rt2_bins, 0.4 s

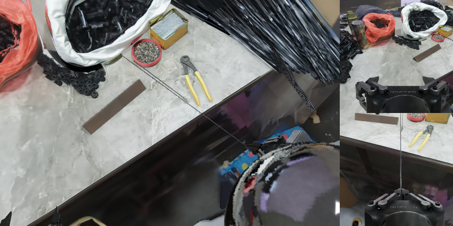R 276 -224 39, 58 32 -75, 50 -87 1, 3. L 300 336 185, 79 -23 -57, -29 -96 -1, 102. Camera 15 122 1154, 36 -16 -92, -39 -92 0

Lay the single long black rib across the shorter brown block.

0 117 190 116 129 128 134 255 128 128 128 128 128 128 0
